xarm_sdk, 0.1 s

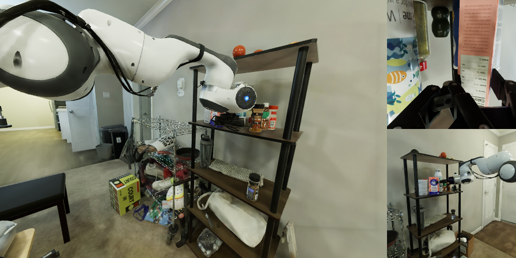R 901 55 114, 67 74 -10, -74 67 1, 41. Camera 289 -379 124, 67 71 -20, 73 -68 5
arm.set_servo_cartesian([901.4, 55.2, 114.2, 172.6, 84.3, -139.7])
arm.set_gripper_position(401)

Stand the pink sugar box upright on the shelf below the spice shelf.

arm.set_servo_cartesian([895.0, 52.9, 122.0, 179.1, 85.4, -132.7])
arm.set_gripper_position(12)
